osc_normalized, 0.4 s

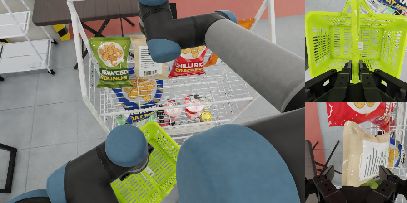R 671 -70 1082, 34 -2 -94, -94 6 -34, 85. L 238 34 1006, 0 0 -100, 59 -81 0, 11. Camera 152 1 1651, 42 -7 -91, -15 -99 1

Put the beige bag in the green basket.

[0.000, 0.000, -0.001, 0.000, 0.000, 0.000, -1.00, 0.000, 0.000, 0.000, 0.000, 0.000, 0.000, 1.00]
